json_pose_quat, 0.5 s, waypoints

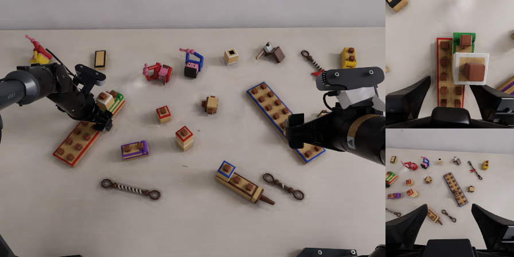R 242 -221 249, 59 4 -80, 7 -100 0, 100. L 392 261 23, 16 -9 -98, -51 -86 0, 89. Camera -4 8 698, 47 -1 -88, -2 -100 0
{"right": {"position": [0.242, -0.221, 0.249], "rotation": [0.009, -0.949, -0.033, -0.313], "gripper": 0.100}, "left": {"position": [0.392, 0.261, 0.023], "rotation": [0.022, 0.960, -0.262, 0.091], "gripper": 0.089}}

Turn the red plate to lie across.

{"right": {"position": [0.242, -0.220, 0.248], "rotation": [0.011, -0.948, -0.031, -0.317]}, "left": {"position": [0.392, 0.259, 0.020], "rotation": [0.021, 0.959, -0.269, 0.085]}}
